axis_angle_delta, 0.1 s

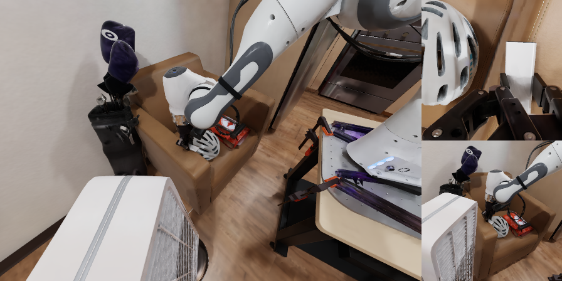R 674 234 15, -1 0 -100, -8 100 0, 30. Camera 390 549 534, 31 -57 -76, -88 -47 0

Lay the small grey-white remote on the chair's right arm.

position: -0.1 -0.2 0.0; rotation: 0.03 -0.06 -1.00 0.1; gripper: 0.0
